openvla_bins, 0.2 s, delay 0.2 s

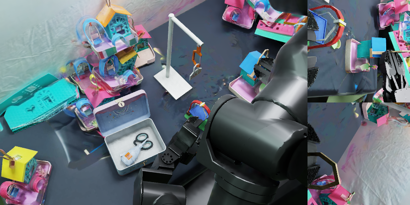R 354 -124 1135, -62 -58 54, 61 -78 -14, 5. L 161 74 1081, 57 -43 70, 76 60 -25, 25. Camera 1084, 0 -46 -89

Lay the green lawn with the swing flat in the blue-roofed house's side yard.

129 129 128 128 128 128 56 135 123 136 128 128 128 58
